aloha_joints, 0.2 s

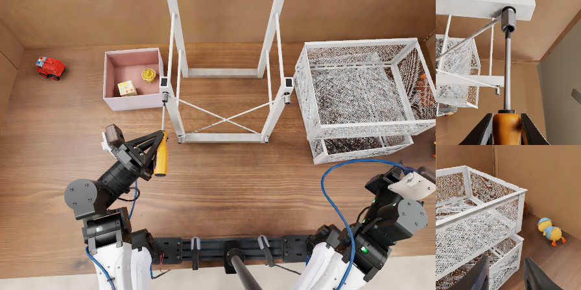R joints -44 14 24 -20 -4 -1, 175 -405 256, 75 -64 -18, -65 -76 0, 27. L joints 15 33 25 16 60 -102, 236 166 333, 71 -70 9, -1 12 99, 21. Camera 19 47 893, 33 -1 -94, -2 -100 0
[0.264, 0.569, 0.443, 0.286, 1.046, -1.782, 0.22, -0.763, 0.252, 0.421, -0.345, -0.067, -0.018, 0.29]

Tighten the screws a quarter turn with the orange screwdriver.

[0.270, 0.574, 0.444, 0.289, 1.051, -1.784, 0.00, -0.763, 0.252, 0.421, -0.345, -0.067, -0.018, 0.29]
